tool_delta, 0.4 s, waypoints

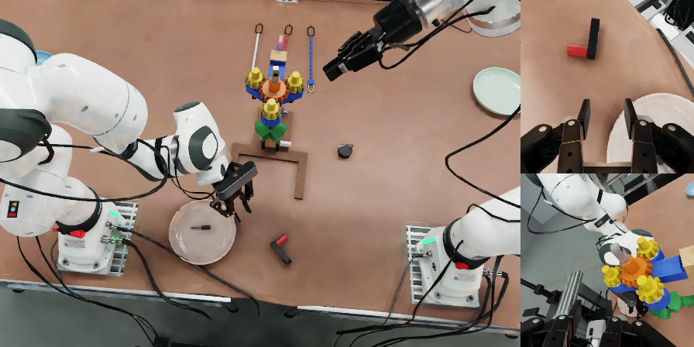R 147 613 478, -78 50 -38, 0 60 80, 31. L -37 1052 322, 35 78 -51, -72 -12 -69, 40. Camera 1153, 1 92 39, 100 -1 0

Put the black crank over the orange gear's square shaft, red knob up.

R504513498498498501499 L546476589503522518499
